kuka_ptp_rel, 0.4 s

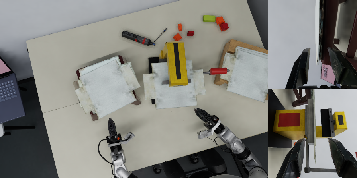R joints -13 -22 18 -20 -65 -3 15, 337 -31 151, 83 55 1, -1 -1 100, 39. L joints -25 51 11 38 48 -32 5, 393 352 152, 100 -6 0, 0 0 -100, 32. Camera 350 260 1261, 14 -4 -99, -26 -97 0

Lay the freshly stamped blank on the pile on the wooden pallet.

R: PTP_REL {A1 -9.50, A2 3.93, A3 1.82, A4 10.62, A5 -0.59, A6 0.42, A7 -0.57}
R: GRIP(25.9)
L: GRIP(31.8)
